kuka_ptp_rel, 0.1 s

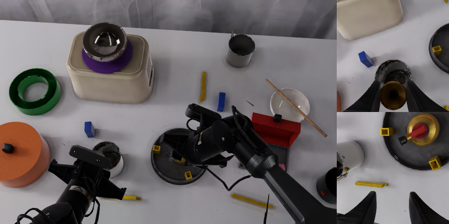R joints 28 100 -81 24 61 36, 276 -5 167, 2 42 -91, -16 -89 -42, 35. L joints -57 56 -37 46 50 -56, 237 184 210, 72 -4 -69, -26 -94 -22, 27. Camera 5 6 981, 43 3 -90, 7 -100 0

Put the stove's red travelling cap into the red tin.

R: PTP_REL {A1 0.90, A2 0.70, A3 -0.47, A4 -3.07, A5 -0.76, A6 -0.57}
R: GRIP(35.8)
L: PTP_REL {A1 -0.04, A2 -0.07, A3 0.10, A4 0.01, A5 -0.21, A6 0.12}
L: GRIP(0.0)
